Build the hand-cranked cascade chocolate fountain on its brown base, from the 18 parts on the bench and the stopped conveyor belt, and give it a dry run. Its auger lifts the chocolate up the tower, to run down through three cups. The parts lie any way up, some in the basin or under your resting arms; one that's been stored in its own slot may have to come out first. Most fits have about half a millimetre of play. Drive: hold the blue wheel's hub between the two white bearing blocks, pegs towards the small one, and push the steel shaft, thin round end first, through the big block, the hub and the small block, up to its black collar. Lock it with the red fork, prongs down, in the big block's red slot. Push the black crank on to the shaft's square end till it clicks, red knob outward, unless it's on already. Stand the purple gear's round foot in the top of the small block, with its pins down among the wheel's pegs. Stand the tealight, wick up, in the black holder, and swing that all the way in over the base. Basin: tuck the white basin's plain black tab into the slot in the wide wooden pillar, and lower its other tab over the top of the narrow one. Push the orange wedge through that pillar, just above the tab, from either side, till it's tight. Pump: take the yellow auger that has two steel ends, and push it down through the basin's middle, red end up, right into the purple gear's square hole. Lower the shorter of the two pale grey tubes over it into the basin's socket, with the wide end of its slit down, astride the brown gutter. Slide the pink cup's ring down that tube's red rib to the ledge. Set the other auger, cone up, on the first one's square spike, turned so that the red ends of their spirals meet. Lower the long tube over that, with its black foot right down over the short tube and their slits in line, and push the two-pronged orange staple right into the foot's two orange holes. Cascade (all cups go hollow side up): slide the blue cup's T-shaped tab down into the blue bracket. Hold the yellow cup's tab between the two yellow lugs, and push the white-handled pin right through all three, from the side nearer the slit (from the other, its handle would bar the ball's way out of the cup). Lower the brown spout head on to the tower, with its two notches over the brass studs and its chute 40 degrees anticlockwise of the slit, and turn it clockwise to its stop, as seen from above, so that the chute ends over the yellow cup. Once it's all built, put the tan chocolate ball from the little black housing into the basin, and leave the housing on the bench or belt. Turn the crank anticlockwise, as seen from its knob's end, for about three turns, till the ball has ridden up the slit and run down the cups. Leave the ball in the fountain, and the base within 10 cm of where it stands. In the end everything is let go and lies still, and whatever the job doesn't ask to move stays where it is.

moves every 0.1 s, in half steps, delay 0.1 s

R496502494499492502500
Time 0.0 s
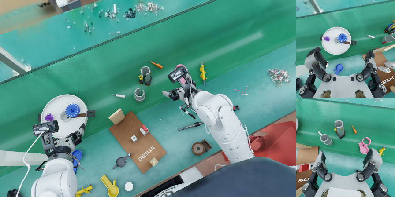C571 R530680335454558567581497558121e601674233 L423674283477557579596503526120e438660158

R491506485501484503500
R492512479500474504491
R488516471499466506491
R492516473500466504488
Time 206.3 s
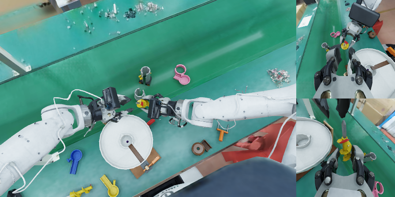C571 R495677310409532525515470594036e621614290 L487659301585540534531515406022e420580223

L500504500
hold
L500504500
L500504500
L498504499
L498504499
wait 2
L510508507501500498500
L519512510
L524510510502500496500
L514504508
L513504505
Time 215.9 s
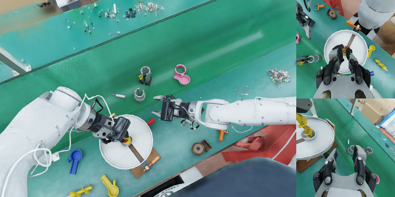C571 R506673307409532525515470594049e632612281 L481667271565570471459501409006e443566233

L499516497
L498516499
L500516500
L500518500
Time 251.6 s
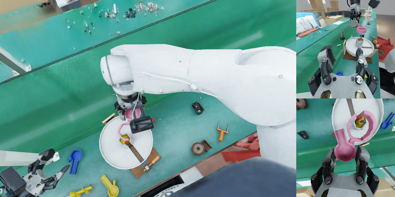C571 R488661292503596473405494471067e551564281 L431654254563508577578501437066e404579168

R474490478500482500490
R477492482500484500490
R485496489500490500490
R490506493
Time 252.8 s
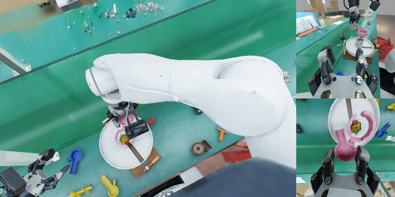C571 R482663287508596474410495456067e544567278 L431654254563508577578501437066e404579168

hold
R498506499
R498512499498500499490
R498514499
R498514499
R500514500
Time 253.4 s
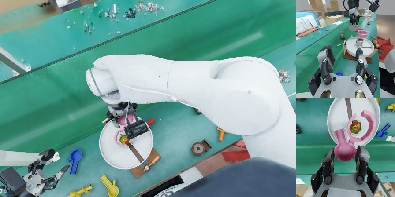C571 R482665287508596473410495456067e543568278 L431654254563508577578501437066e404579168

R500512500
R500514500
R500516500
R500514500
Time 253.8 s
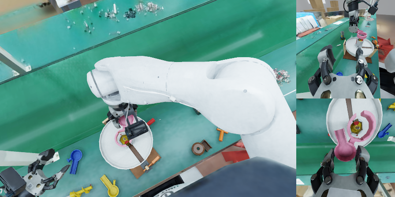C571 R482668287508596473410495456067e543569279 L431654254563508577578501437066e404579168

R500514500
R498514499
R499514497
R498514499
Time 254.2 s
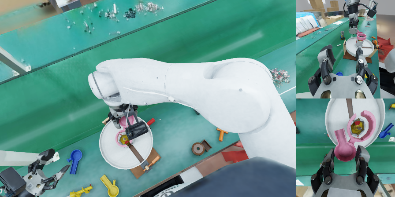C571 R482670287508596473410495456067e542571280 L431654254563508577578501437066e404579168

R500514500
R500512500
R500512500
R500514500
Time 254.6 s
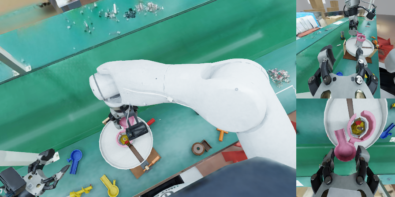C571 R482672287508596473410495456067e542572280 L431654254563508577578501437066e404579168

R500514500
R498514499
R498514499
R500516500
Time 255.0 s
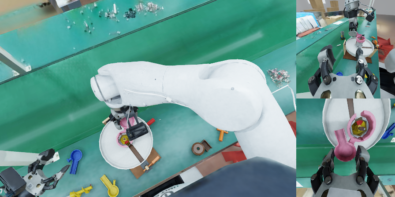C571 R482675287508596473410495456067e542573281 L431654254563508577578501437066e404579168

R500512500
R500512500
R500514500
R500514500
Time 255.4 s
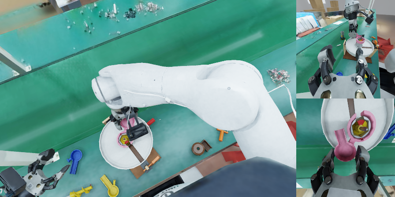C571 R482678287508596473410495456067e541575281 L431654254563508577578501437066e404579168

R500514500
R500516500
R500514500e502516510
R500514500e502516510
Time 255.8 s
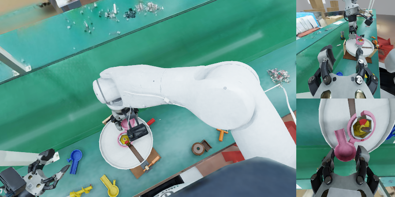C571 R482680287508596473410495456067e541577282 L431654254563508577578501437066e404579168

R500514500
R500514500
R500512500
R500514500
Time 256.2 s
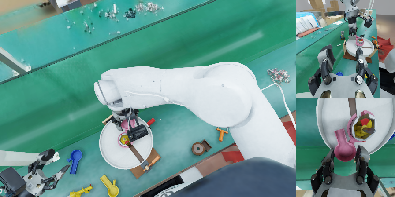C571 R482683287508596473410495456067e541579283 L431654254563508577578501437066e404579168

R500514500
R500508500
R500506500
R500504500
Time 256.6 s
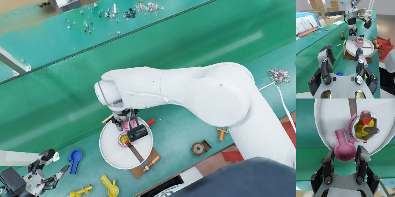C571 R481684287508596473410495456067e541580283 L431654254563508577578501437066e404579168

R503504499
R503504499
R501504498
R501504498
R502504501
R503504499501500498515 L499508497495494496500
R501504498501500498515 L497516492492488492500
R498480506501500498513 L496526483486482487500
R496454514 L495532481481476483500
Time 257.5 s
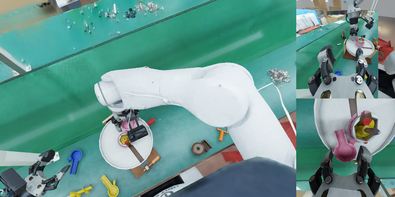C571 R482684287509596473410496456079e541580283 L430656254558509581581495442066e404579168

R495444526501510503500 L496536479480474481500
R497448532499518506500 L496536479480474481500
R502472531497528507500 L496536479478474480500
R505494528496534509500 L497536477477474482500
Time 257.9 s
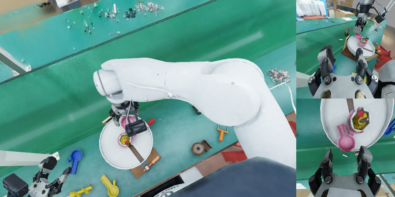C571 R481675292504596472407494465080e544576284 L429663250543514589589476461066e405579167

R509508525494536508500 L497536477479474482500
R511510524494538508500 L497536477480474481500
R511510524494538508500e533494514 L497536477478472480496
R511510524493536510500e528490510 L499538476478472480500
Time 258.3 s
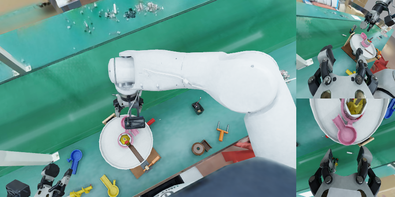C571 R482676298488594469401485495080e553576289 L427671245524524594590457488066e405578167

R513510531497536507500 L501536477477474482500
R515508530495538507500 L499536476477474482500e500496515
R512508527494538508500 L501534477480474481500
R512510527494538508500 L501536477478474480500
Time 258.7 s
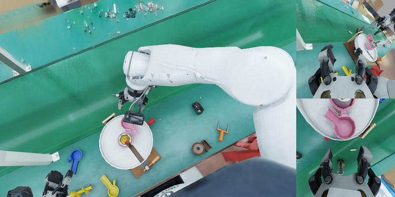C571 R484678303476593471404480518080e559575292 L426677242511534593584447509063e405578168

R512512527494538508500e528494505 L501534477478474480500
R514512528494538508500e526494505 L503532477477474482500
R515510530497536507500 L503532477477474482495
R513508530495538507500 L505530478479474482495
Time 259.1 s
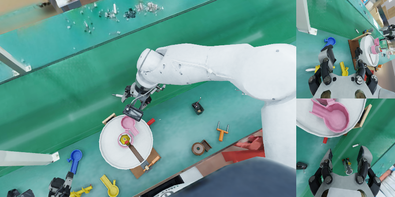C571 R486680310460589477416475548080e566575294 L425685237497550587569438538062e405577170

R512510527494538508500 L502528479479474482500
R513510530496538509500 L505528483480476481500e501496513
R514510528494538508500 L504524484479476482500
R513510525494536508500 L507526483479476482500
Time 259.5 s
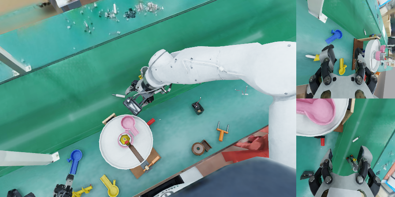C571 R488682316450585487434472570080e573576296 L425691233488564576551438560059e405577170

R514510528495536507500 L507524483479474482500
R515512526495538507500e541518511 L505522487481474483500
R513512525494538508500e543524512 L509518489481476483500
R510512522492538509500 L507518488479474482500
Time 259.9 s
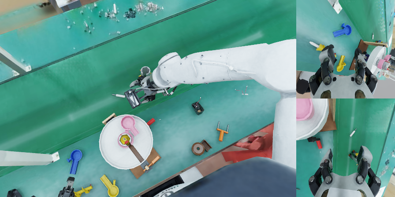C571 R491684323443582499458471586080e579578297 L425697228483577561529445578059e405577170

R510510524493536510500 L509516489479474482500
R510512524494536508500 L511516489481476483500
R512512523492536508500 L512514492481476483500
R510512522494536508500 L512514492478474484500e498508499
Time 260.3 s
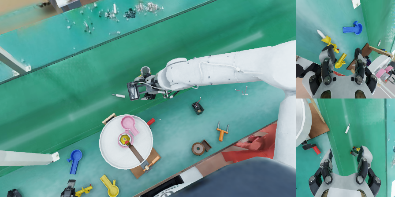C571 R492686328439579511481472594080e584581298 L427700225482587546509455589059e405578169

R511512524494538508496 L512512492480474485500e496512500
R510512522492536508500e527532507 L511514489478476484500
R511512524494536508500e527534507 L510516487478476484500
R510512522493538510500 L508514491480476485500
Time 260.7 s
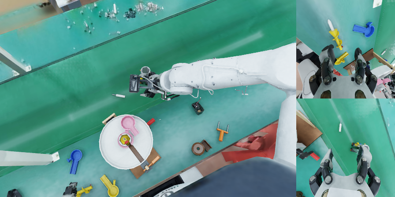C571 R495688335439575527513475596077e589587300 L429704222487596525484473595059e404582168

R509512519493536510500 L509520489478474484500
R510512522493536510500 L507526490478474484500
R510512524493538510500 L505540493487484490500
R510512524492538508500 L501550498493494495500
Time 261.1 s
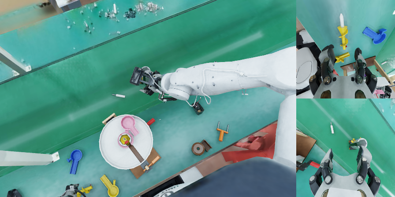C571 R498690341444572541540480589077e591592300 L430709220493599511466488593059e403586170

R508512521492536508500 L502534494494498498500
R509512525494536508500e511542505 L500512496
R511512526495536511500e510546502
R511514524493538510500
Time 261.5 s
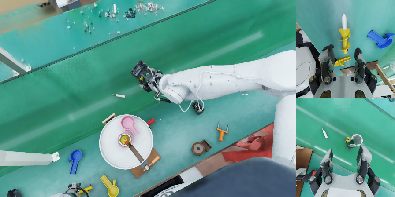C571 R500692346452570552564487576077e592599301 L431713219494600508465490593059e402589175

R511514526494538508500
R506512527493536510500
R504516526493534510500
R504518526495532507500
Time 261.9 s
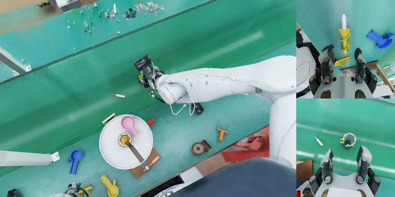C571 R503694352461570560581494559077e592605302 L431713219494600508465490593059e402589175

R502514516496522505500
R496514509498510504500
R496516509
R497516507
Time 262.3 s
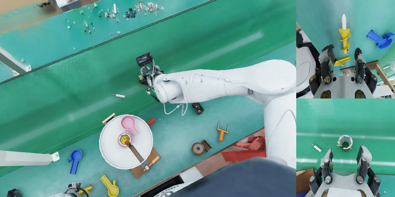C571 R503697355467570564588497548077e589610302 L431713219494600508465490593059e402589175

R496514509500502500500
R496512509
R495512507497502501500
R497512507
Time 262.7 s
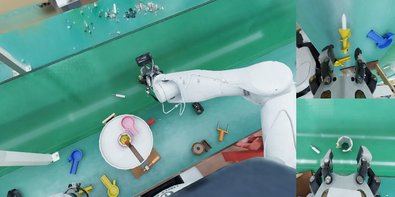C571 R503699357468570564588497547077e587612302 L431713219494600508465490593059e402589175

R498508504
hold
hold
hold
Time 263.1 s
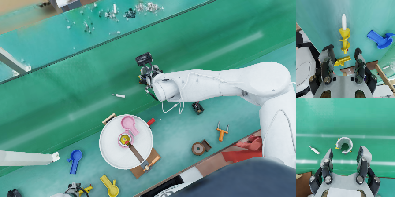C571 R502700358468570564588498547077e587612302 L431713219494600508465490593059e402589175

L501516503
L500528504501498498500
L501528503
L500516500
L500512500
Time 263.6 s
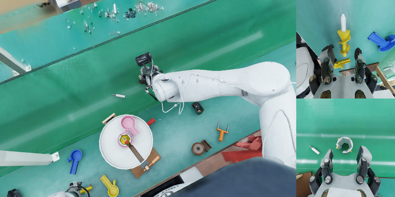C571 R502701358468570564588498547077e587612302 L430718220495600508464490593059e401591179

L500514500
L500516500
L502516501
L502516501
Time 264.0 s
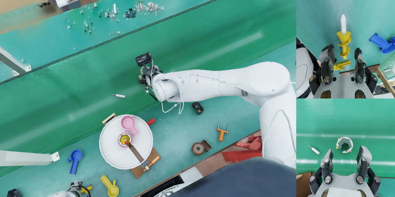C571 R502701358468570564588498547077e587612302 L430720220495600508464490593059e401592181

L500514500
L500508500501500498460e499508497
L500502500501500498460
L500500500500500500460
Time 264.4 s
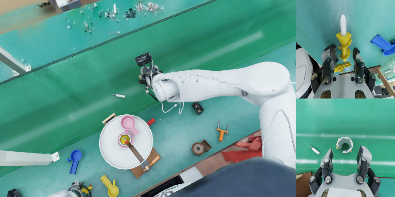C571 R502701358468570564588498547077e587612302 L430722220495600509464490593042e401593183

L502500501500500500465
L502500501500502500465
L502500501500500500465
hold
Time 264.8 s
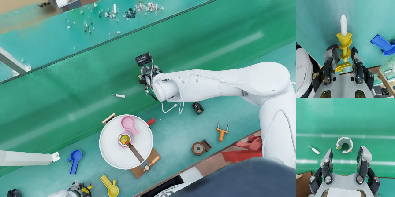C571 R502701358468570564588498547077e587612302 L430722220495600508464490593036e401593182

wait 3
L500476500
L500450500
L501438509512512503490
L502438516521522507490
L505460515525524508490
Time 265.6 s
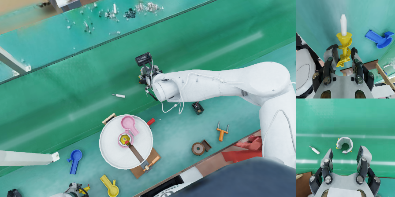C571 R502701358468570564588498547077e587612302 L430712221493599515473483595036e402590171

L506478518527526507490e511514424
L507488514525526506490e509506447
L508488512524526506490
L507486514523528508490
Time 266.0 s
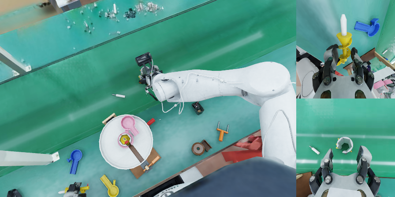C571 R502701358468570564588498547077e587612302 L431709224492594533491466594036e403590161

L506486511524528510490
L512482512524528510490
L518482510522528509490
L522478514522526509490
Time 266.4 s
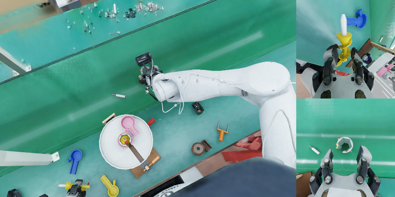C571 R502701358468570564588498547077e587612302 L432705228494585552513449585036e404585164

L523476512524526510490
L528474512524528510490
L528474512522526509490
L531470515522526509490
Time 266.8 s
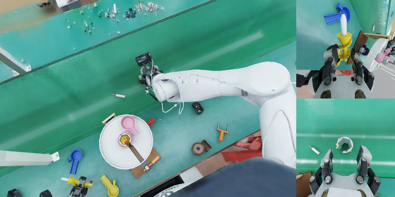C571 R502701358468570564588498547077e587612302 L438699232501572569536435567036e404584166

L532468516524526510490
L534468517524526510490
L535468515525526508490e498504510
L536464517527526509490e498504510
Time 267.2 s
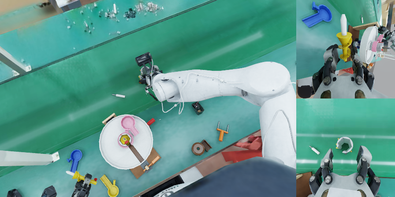C571 R502701358468570564588498547077e587612302 L444692236509561579551429549036e403584166

L535464519526526511490
L536462522526526511490
L536460522526526511490
L536460524526524511490
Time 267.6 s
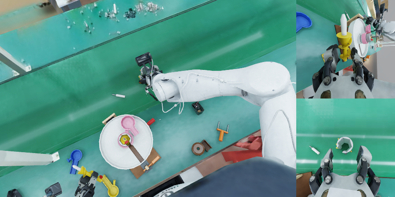C571 R502701358468570564588498547077e587612302 L452684239522546586564426523036e403586167

L536462524526524511490
L533462525526526511490
L530464526525526513490e498510499
L531464529527524514490
